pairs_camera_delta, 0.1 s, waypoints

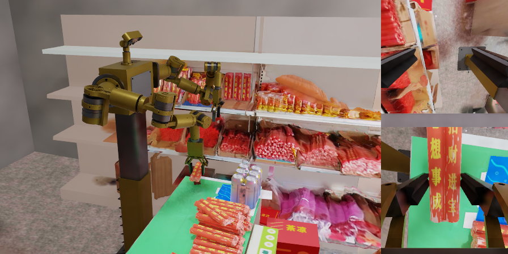R 38 254 1882, 6 82 56, 98 7 -20, 55. L 179 -48 2353, -2 94 33, -35 30 -89, 91. Camera 984, 0 -94 -34

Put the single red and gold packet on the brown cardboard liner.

R: position x=+5 y=-13 z=+6 rotation rx=+0.2 ry=-8.1 rz=-2.5 grip=-12 | L: position x=+0 y=+0 z=+0 rotation rx=+0.0 ry=+0.0 rz=+0.1
